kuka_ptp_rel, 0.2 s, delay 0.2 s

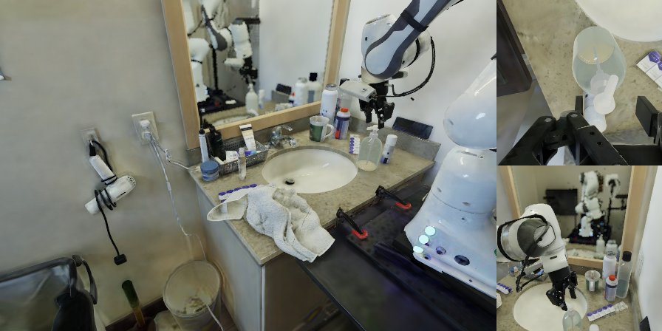R joints -5 -10 -24 -152 -33 142 100, 358 -237 181, -7 -26 -96, 97 -25 0, 56. Camera -103 602 523, 73 -45 -52, -54 -84 -3

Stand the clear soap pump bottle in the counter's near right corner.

PTP_REL {A1 -0.10, A2 1.00, A3 -0.15, A4 -0.07, A5 -0.21, A6 1.08, A7 0.23}
GRIP(54.6)
